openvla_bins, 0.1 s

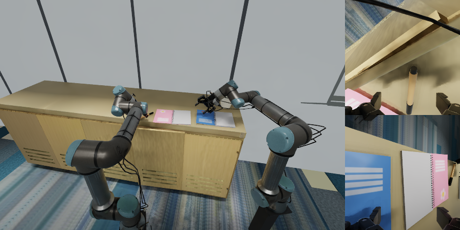R 204 -42 1307, -70 54 46, -69 -66 -28, 88. L -223 -3 1319, 40 50 77, -70 -38 61, 88. Camera 719, 1 -85 -52

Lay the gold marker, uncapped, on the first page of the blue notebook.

128 128 128 128 128 128 255 128 128 128 128 128 128 255
